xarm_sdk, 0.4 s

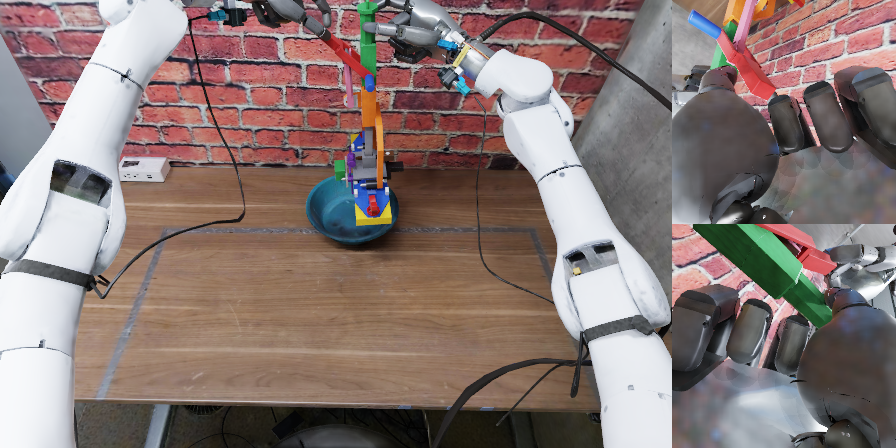R 776 -30 582, -2 100 0, -100 -2 -1, 23, tips -19 -140 246, -17 -172 247, -3 -137 150, 18 -140 143, 34 -151 127. L 777 44 569, 2 -62 -78, 100 3 -1, 37, tips -47 143 238, -46 187 238, -19 146 142, 0 150 131, 19 159 122. Camera 41 8 890, 66 1 -75, 2 -100 0
right.set_servo_cartesian([776.1, -30.1, 582.4, -72.4, 89.6, 19.0])
right.set_gripper_position(211)
right.move_thumb(-18.6, -139.6, 246.0)
right.move_index(-16.5, -172.1, 246.9)
right.move_middle(-3.3, -137.1, 150.1)
right.move_ring(18.2, -140.3, 142.8)
right.move_little(34.3, -151.4, 126.6)
left.set_servo_cartesian([776.8, 43.7, 569.0, -179.6, 38.4, 92.1])
left.set_gripper_position(334)
left.move_thumb(-47.5, 142.5, 238.4)
left.move_index(-46.2, 187.3, 237.9)
left.move_middle(-19.1, 145.8, 141.9)
left.move_ring(0.0, 150.1, 131.4)
left.move_little(18.9, 158.8, 122.1)

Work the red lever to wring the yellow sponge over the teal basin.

right.set_servo_cartesian([768.9, -35.7, 580.6, -65.2, 89.7, 25.7])
right.set_gripper_position(0)
right.move_thumb(-18.7, -139.4, 246.1)
right.move_index(-16.4, -171.6, 246.8)
right.move_middle(-3.4, -137.2, 150.0)
left.set_servo_cartesian([771.6, 121.3, 582.8, -179.7, 38.3, 92.5])
left.set_gripper_position(365)
left.move_index(-46.2, 187.2, 237.9)
